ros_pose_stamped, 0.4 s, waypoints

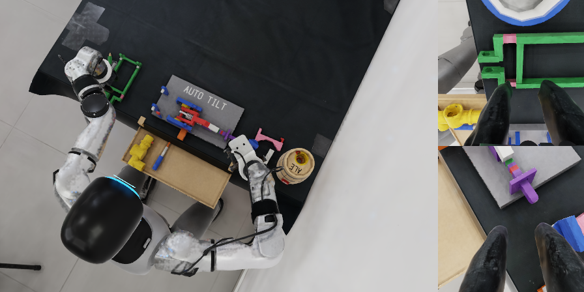R 301 -131 66, 30 52 -80, 88 -48 2, 25. L 300 297 50, 1 -12 -99, 100 6 0, 26. Camera 101 -177 1220, 16 9 -98, 49 -87 0
right_pose: {position: {x: 0.3006, y: -0.1308, z: 0.0659}, orientation: {x: -0.815, y: -0.485, z: -0.278, w: 0.153}}
right_gripper: {position: 0.0247}
left_pose: {position: {x: 0.3004, y: 0.2971, z: 0.0499}, orientation: {x: 0.685, y: 0.727, z: -0.040, w: 0.044}}
left_gripper: {position: 0.0259}

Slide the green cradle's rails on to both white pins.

right_pose: {position: {x: 0.3007, y: -0.1307, z: 0.0658}, orientation: {x: -0.815, y: -0.485, z: -0.278, w: 0.152}}
right_gripper: {position: 0.0253}
left_pose: {position: {x: 0.2981, y: 0.2970, z: 0.0142}, orientation: {x: 0.690, y: 0.722, z: -0.041, w: 0.033}}
left_gripper: {position: 0.0261}
